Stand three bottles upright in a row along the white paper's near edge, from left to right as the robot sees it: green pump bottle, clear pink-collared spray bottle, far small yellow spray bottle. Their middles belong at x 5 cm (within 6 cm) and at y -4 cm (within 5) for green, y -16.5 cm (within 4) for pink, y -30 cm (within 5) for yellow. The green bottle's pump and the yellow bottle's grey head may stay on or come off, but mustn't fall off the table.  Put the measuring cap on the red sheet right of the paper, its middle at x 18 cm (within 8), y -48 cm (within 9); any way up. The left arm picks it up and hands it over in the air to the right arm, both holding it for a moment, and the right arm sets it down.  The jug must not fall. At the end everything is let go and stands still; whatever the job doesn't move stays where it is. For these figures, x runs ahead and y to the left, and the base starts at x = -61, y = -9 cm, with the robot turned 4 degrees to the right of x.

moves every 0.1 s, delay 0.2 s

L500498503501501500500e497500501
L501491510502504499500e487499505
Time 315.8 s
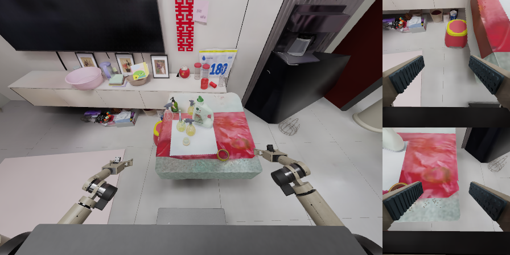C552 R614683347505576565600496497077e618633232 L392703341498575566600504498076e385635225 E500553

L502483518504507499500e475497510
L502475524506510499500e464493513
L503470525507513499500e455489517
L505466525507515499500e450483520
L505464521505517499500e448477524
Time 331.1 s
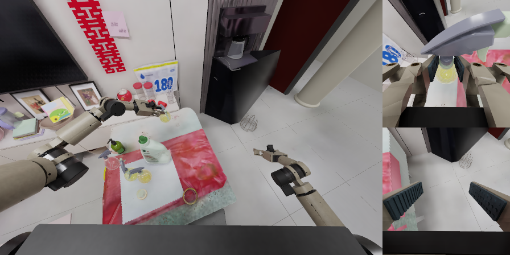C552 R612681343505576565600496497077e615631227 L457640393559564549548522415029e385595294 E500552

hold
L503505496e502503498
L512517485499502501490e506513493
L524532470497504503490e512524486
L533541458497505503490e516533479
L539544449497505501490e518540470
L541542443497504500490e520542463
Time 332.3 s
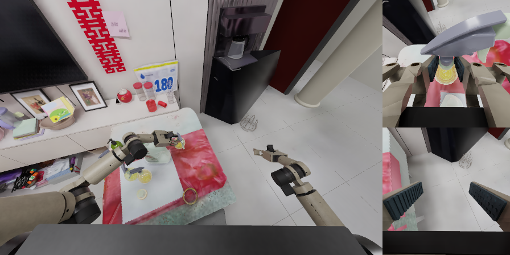C552 R612681343505576565600496497077e615631228 L485669352562567541541518410029e398622268 E500552

L507503484e506508482
L502502493e502503493
hold
hold
hold
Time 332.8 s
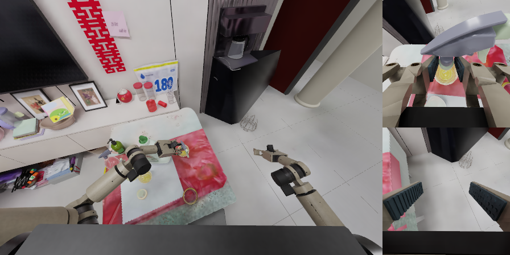C552 R612681343505576565600496497077e615631227 L489670344563566542543516411029e403628257 E500552

hold
L499502497499498500490e502501496
L497509489498496501490e501506486
L495517478498495501490e500510475
L492521468497493500490e499513463
L490523460495491499490e499513454
L489521454495489499490e499511447
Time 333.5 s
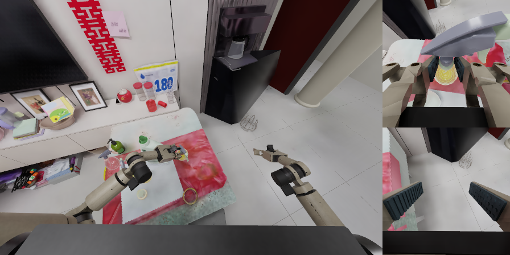C552 R612681343505576565600496497077e615631228 L486676335558568545550514414029e403631246 E500552

L487517451495488498490e499507443
L487512451495488497490e499503442
L486507454495487498490e499498445
L486503459496488497490e499495450
L488500465497490497490e499493457
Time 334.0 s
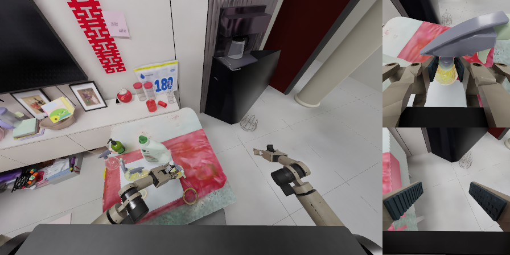C552 R612681343505576565600496497077e615631228 L478684311549570552569505428029e402634219 E500552

L490499474497492498490e499493469
L494499485498496499490e500496483
L498500494e500498494
hold
hold
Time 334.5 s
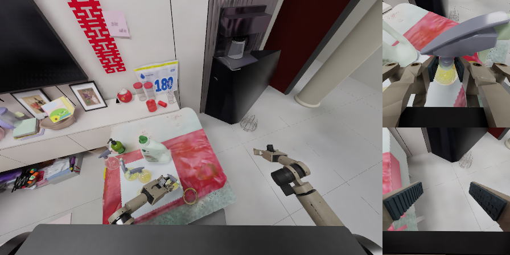C552 R612681343505576565600496497077e615631228 L474683299545571555577500436029e401631203 E500553

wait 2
L500505500
L500510500
L500512500
L500513501
L499513501
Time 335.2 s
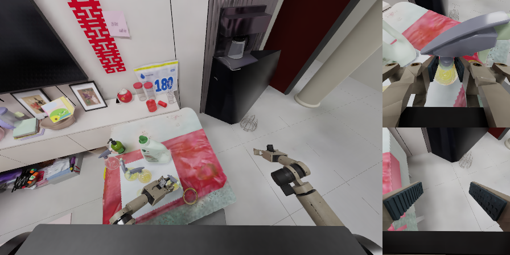C552 R612681343505576565600496497077e615631228 L474687299545571554577500436029e401631203 E500552

L499512500
L500511500
L500511501
L500509501
L499507501
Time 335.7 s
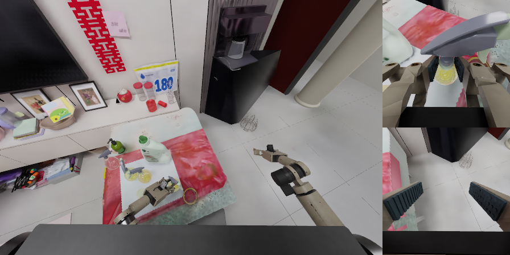C552 R612681343505576565600496497077e615631228 L474693299545571554577500436029e400631203 E500552

L499503501500500500518
L500500500500500500518
L500500500500500500515
hold
hold
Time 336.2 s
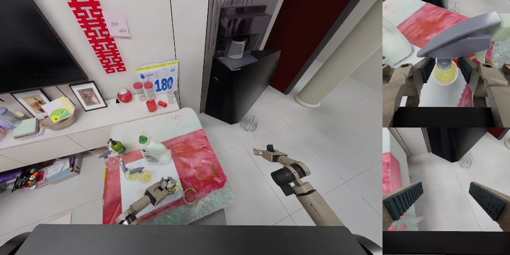C552 R612681343505576565600496497077e615631228 L474695299545571554577500436045e400631203 E500552

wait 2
L498497498
L496494495
L496493494
L496492494
L496492494
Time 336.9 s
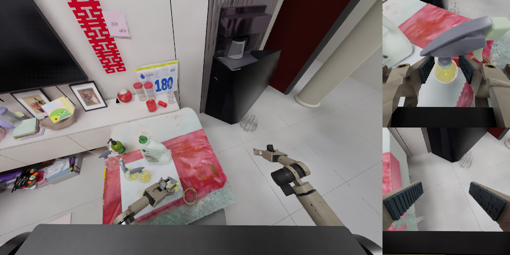C552 R612681343505576565600496497077e615631228 L472693298545571554577500436045e399631202 E500552

L495493494
L495493494
L496493494
L497493495
L497493495
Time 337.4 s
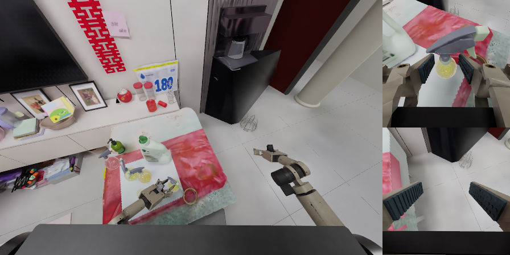C552 R612681343505576565600496497077e615631228 L470689295545571554577500436045e397630199 E500553

L498497497
hold
hold
hold
L494503498500498500500e499498495
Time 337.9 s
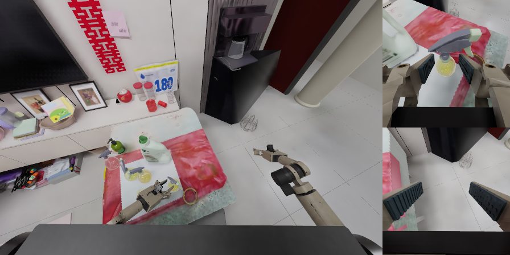C552 R612681343505576565600496497077e615631228 L469687293545571554577500436045e395629195 E500553

L480510495499495499500e496494485
L463519489498491498500e491488474
L446524482498489498500e487482466
L434524475498488499500e485476461
L427520471499488501500e484472461
L429514468500490502500e485470464
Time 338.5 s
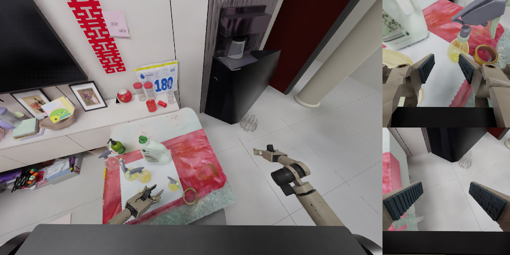C552 R612681343505576565600496497077e615631228 L446696287537570560587496451045e390622183 E500553

L439507470500493503500e488472470
L453502476500495503500e491477478
L472499485501497502500e494485487
L490500494e498494495
L498501498
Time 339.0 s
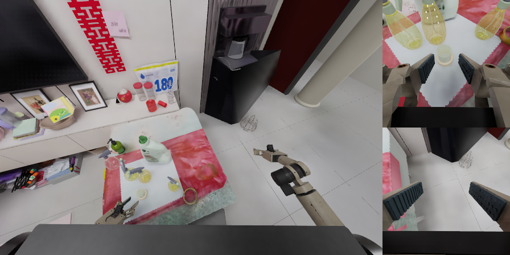C552 R612681343505576565600496497077e615631228 L417699275527571566593500462045e384610169 E500553

hold
hold
hold
L502503503500500500525
L503507506500500500525
L504508508500500500516
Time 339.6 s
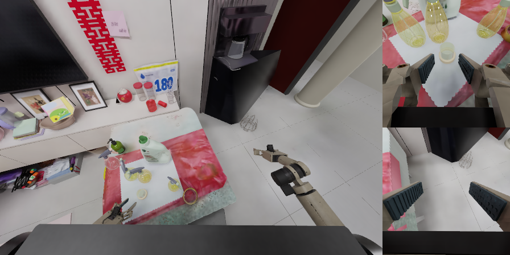C552 R612681343505576565600496497077e615631228 L416700274526571565593500462053e384609169 E500553

L504508509
L503507509
L503507508
L504508508
L503508508
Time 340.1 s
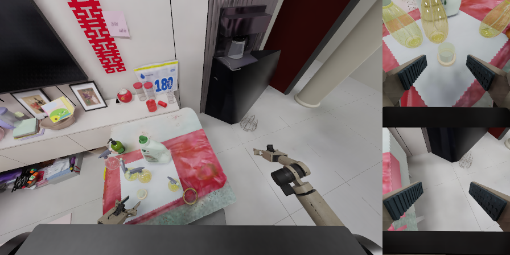C552 R612681343505576565600496497077e615631228 L419705278526571565593500462069e386613173 E500553

L503508508
L503508509
L503507509e499508510
L503507509
L503508508
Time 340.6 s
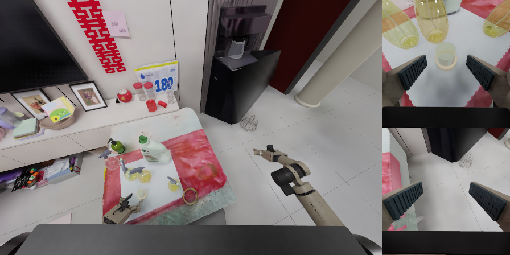C552 R612681343505576565600496497077e615631228 L420709283526571565593500462069e388617177 E500553

L503508508
L503507508
L502506508
L501503505500500500460
L500501502500501500460
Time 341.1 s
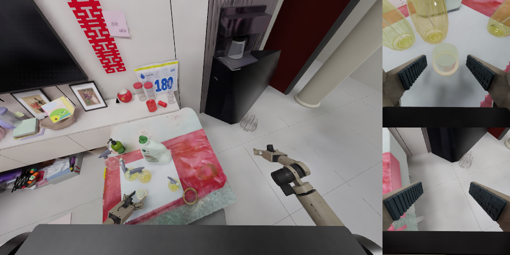C552 R612681343505576565600496497077e615631228 L422714287526571565593500462069e390620181 E500552

L500500501500501499460
L500499500500500499460e504500499
L500500500500499500460e507499498
L500500500500499500460
L500495500
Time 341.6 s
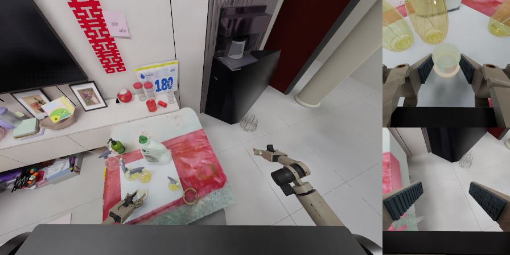C552 R612681343505576565600496497077e615631228 L422714287527571565592500462046e389621182 E500552

L501490500
L501489500
L500488500
L500488500
L500488500
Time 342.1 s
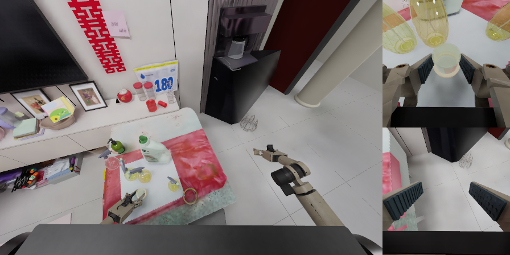C552 R612681343505576565600496497077e615631228 L422709287527571565593500462046e387620181 E500553

L500488500
L501488500
L501489500
L500489500
L500489500
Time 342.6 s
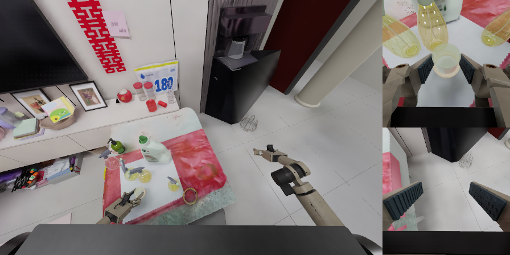C552 R612681343505576565600496497077e615631228 L422703287527571565593500462046e384618179 E500553

L500490499
L500495499
hold
hold
hold
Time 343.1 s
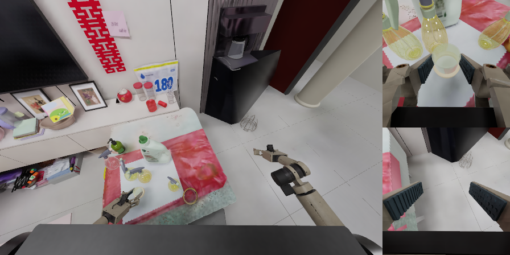C552 R612681343505576565600496497077e615631228 L422699287527571565593499462046e382618178 E500553

L507497504501500497490e503501501
L524489513503498489490e506505505
L544476524506495478490e509509510
L558461533507494469490e512512514
L562447539508493463490e515514519
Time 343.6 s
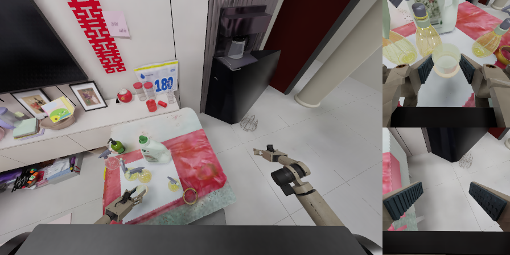C552 R612681343505576565600496497077e615631228 L433693293537561569592483465046e385620181 E500553

L558433542509492459490e517514521
L548425541509493457490e517514523
L536423538508494458490e516513524
L523428532507495462490e515511523
L511437524506495467490e513508519
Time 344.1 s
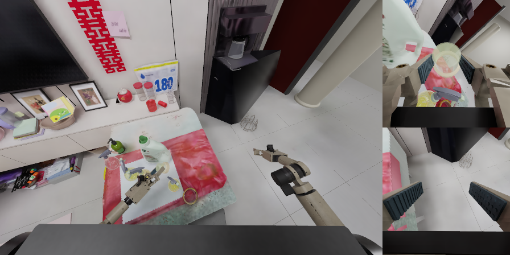C552 R612681343505576565600496497077e615631228 L463656313557510581557424469046e393626191 E500553

L504453517504496475490e510505514
L501474510503498486490e506503509
L500491504501500496490e503501504
hold
hold
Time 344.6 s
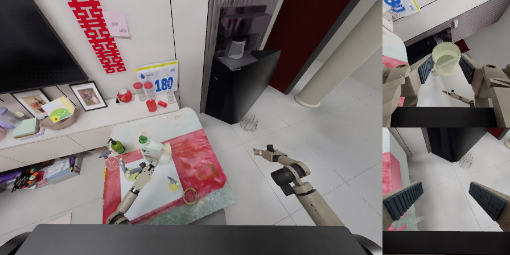C552 R612681343505576565600496497077e615631228 L466635321552483584526410466046e398629198 E500553

hold
hold
R495499502501499501500e500500500
R479497506502498505500e499500502
R459495511504496510500e498499504
R440492514506494514500e497499505
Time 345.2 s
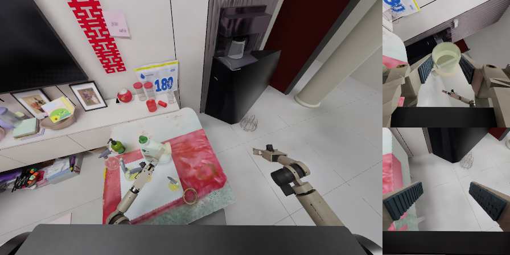C552 R608680344501575566600500499077e615631228 L466634321551483584526410466046e398629198 E500553

R423489512506493518500e496499507
R410485508505492522500e496499509
R402480502504491526500e495498510
R398475494503490529500e494498510
R399472484500490530500e493498510
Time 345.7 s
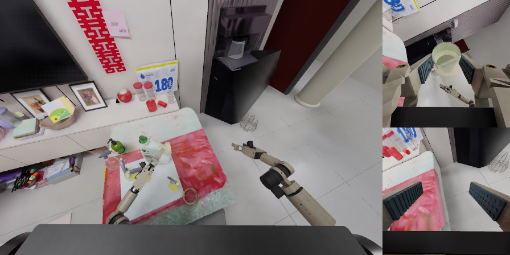C552 R562673350464559572591538515077e613630232 L466634321551483584526410466046e398629198 E500553

R403469476497491531500e493498510
R410468469494491531500e492498510
R420468464492491531500e492498510
R431468463490493530500e492497510
R443471464488493527500e492497509
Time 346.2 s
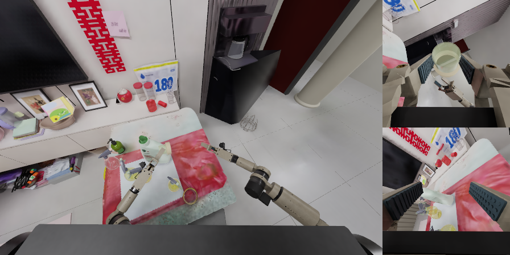C552 R510655337424527559548585523077e609629238 L466634321551483584526410466046e398629198 E500552

R454474466487493525500e492497509
R464477470487495522500e492498506
R473482474488496519500e493498505
R481485479490497516500e494498505
R486490484492497512500e495499504
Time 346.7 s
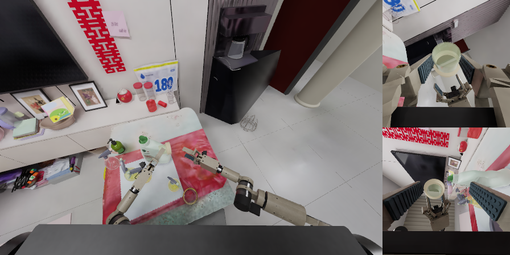C552 R485640320412499548500600503077e605628242 L466634321551483584526410466046e398629198 E500552

R491493490494498508500e496499503
R496496494496499505500e498499502
R499498498e500500501
hold
hold
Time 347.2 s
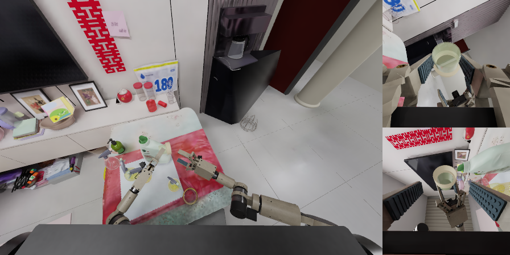C552 R481637315412490546485599493077e602627244 L466634321551483584526410466046e398629198 E500552

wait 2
R491499505e491498505
R474497515e474493516
R463493521e463488524
R470492517e470488519
R488495507e488495507
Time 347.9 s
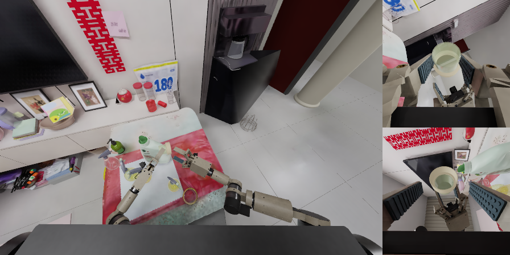C552 R472636321412490546486599493077e597626248 L466634321551483584526410466046e398629198 E500552

R498499501
hold
hold
hold
R500499500500500500469
R500499500500500500469
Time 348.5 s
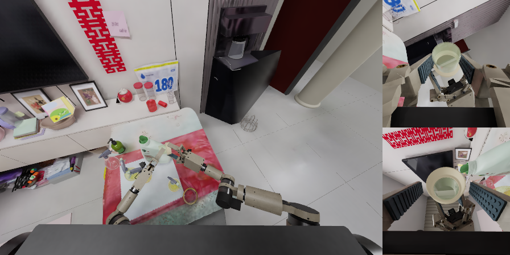C552 R469635323412490546485599493077e590623252 L466634321551483584526410466046e398629198 E500552

R500500500500500500477
R500500500500500500487
R500500500500500500487
R500499500500500500487
hold
hold
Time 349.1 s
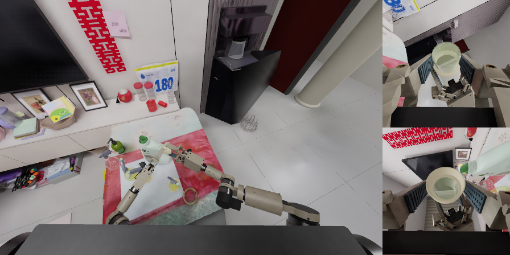C552 R469635323412490546486599493060e591623252 L466634321551483584526410466046e398629198 E500552

hold
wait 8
L500500500501500500531
L500500500501500500531
L500500500500500500527
L500499500500500499510
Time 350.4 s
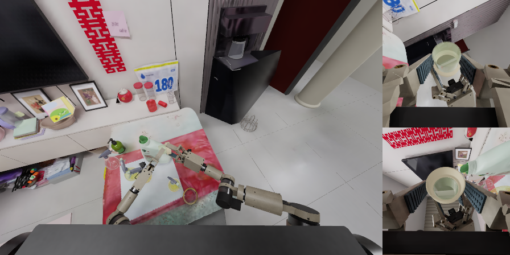C552 R469635323412490546486599493060e591623252 L466635321551483584526410466065e398630198 E500552

hold
hold
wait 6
L495502491e496497492
L485505475e485492479
L484506473e482491478
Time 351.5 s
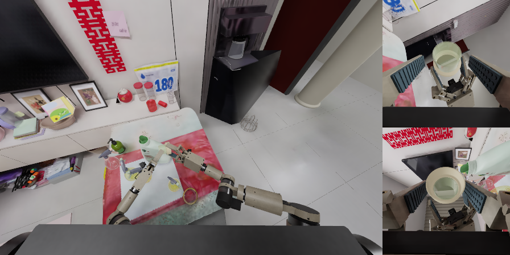C552 R469635323412490546486599493060e591623252 L465635320551482584525410465075e397629197 E500552

L493504486e491496489
L499501497
hold
hold
hold
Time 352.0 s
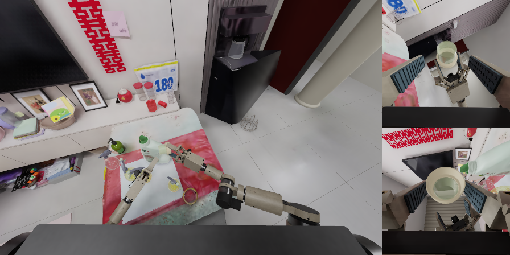C552 R469635323412490546486599493060e593622255 L461636313551483584525409466075e393627192 E500552

R510518514508500489490e507497510
R540553549525501466490e524487531
R573567581536502451490e535478544
R571545574528502461490e529480534
R532514532511501485490e512491513
R505501505
hold
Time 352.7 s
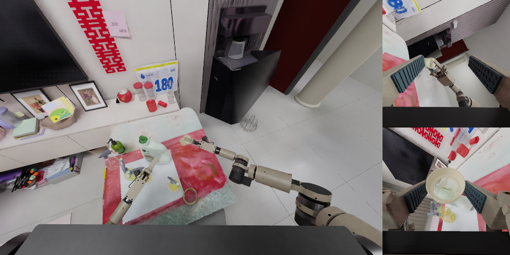C552 R495658351417523551543584532060e602616266 L461636313551483584525410466075e393627192 E500552

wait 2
R500513496503498494490e498500500
R502545486510492478490e495499500
R511576477519484462490e491499501
R525590476524479454490e489499501
R537584483525478454490e489499501
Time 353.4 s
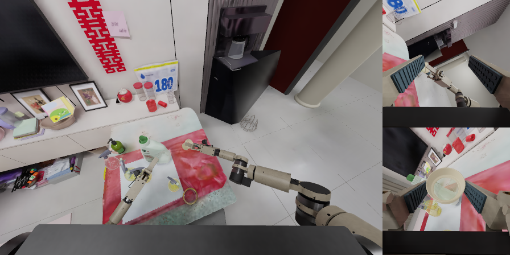C552 R497677345422543545562559551060e601616267 L461636313551483584525410466075e393627192 E500552

R540563492521479461490e491499501
R528535497513487476490e495498502
R509510500505495492490e498501499
R501502500
hold
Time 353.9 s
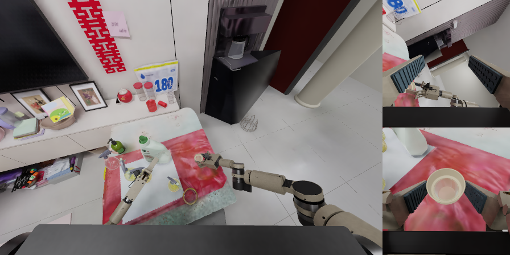C552 R512706340444571543560500580060e597615267 L461636313551483584525410466075e393627192 E500552

hold
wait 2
R500504500
R500508500
R499508500
R500506500
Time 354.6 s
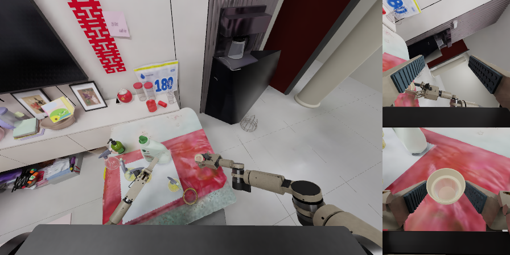C552 R512708340443571543560500580060e595615267 L461636313551483584525410466075e393627192 E500552

R500505499
R500505500
R500503500500500500516
R500501500500500500516
R500500500500500500513
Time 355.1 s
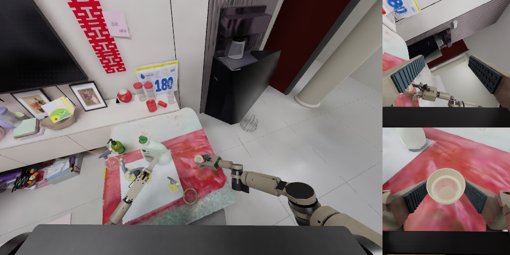C552 R512711340443571543560500580062e591616265 L461636313551483584525410466075e393627192 E500552

hold
hold
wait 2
R503496498
R505492496
R506491496
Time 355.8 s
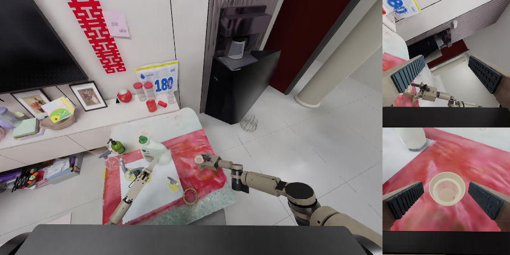C552 R513710339444571542560500580075e593616265 L461636313551483584525410466075e393627192 E500552

R507491496
R507491496
R507491496
R506492496
R506493496
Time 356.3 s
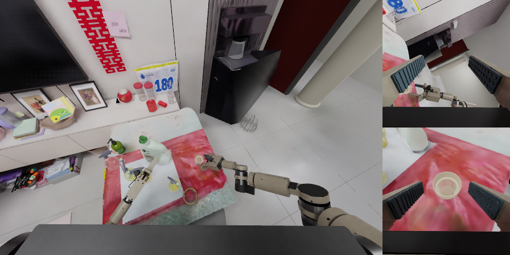C552 R516705337443571543560500580075e603617265 L461636313551483584525410466075e393627192 E500552

R503496498
hold
hold
hold
L492507501500499505500e497499498
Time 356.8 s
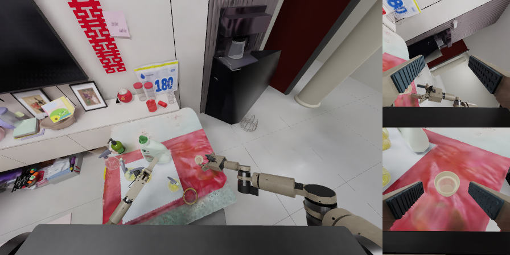C552 R518703336443571543560500580075e607617265 L461636313551483584525410466075e390626191 E500552

L469523503501497518500e484497495
L441537506503495532500e468494494
L418540509505495543500e458490494
L403533511507496549500e452486495
L400517512508497549500e453483497
L410502513508498545500e458483499
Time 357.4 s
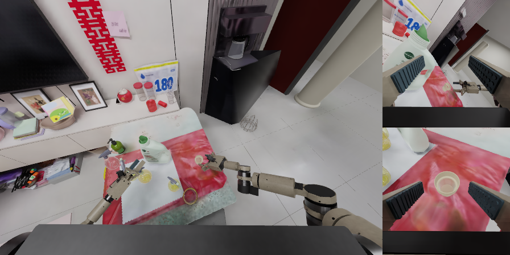C552 R518703336443571543560500580075e607617265 L425654318547508588577448463075e377623189 E500552

L430492512507499536500e467485501
L459491508505499521500e481490501
L486496503502500507500e494497500
hold
hold
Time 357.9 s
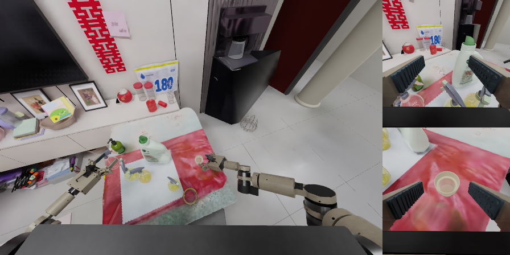C552 R518703336443571543560500580075e607617265 L394652323537521591593501462075e361616189 E500552

hold
hold
L482522499492497502500e490497503
L435565497476490505500e467488514
L396582492468484508500e453480523
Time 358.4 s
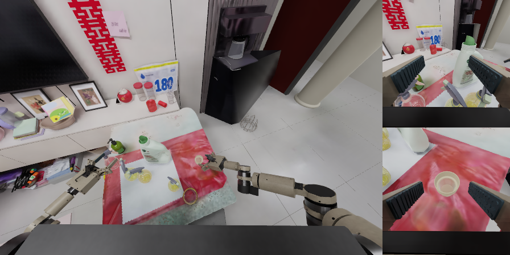C552 R518703336443571543560500580075e607617265 L391657323534526590594500465075e358615191 E500552

L411553492477486508500e464483520
L462517497492494504500e485492509
L494501501
hold
hold
